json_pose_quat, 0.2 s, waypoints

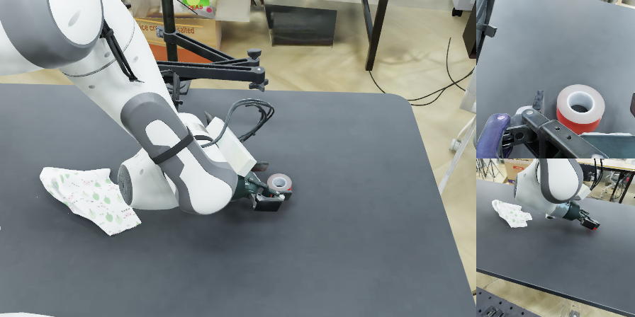R 571 -256 39, 54 -72 -43, -80 -60 0, 88. Camera -120 -271 794, 70 10 -71, 14 -99 0
{"arm": {"position": [0.571, -0.256, 0.039], "rotation": [0.240, 0.756, -0.380, 0.476], "gripper": 0.088}}

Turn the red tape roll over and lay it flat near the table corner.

{"arm": {"position": [0.580, -0.264, 0.022], "rotation": [0.237, 0.757, -0.382, 0.475]}}
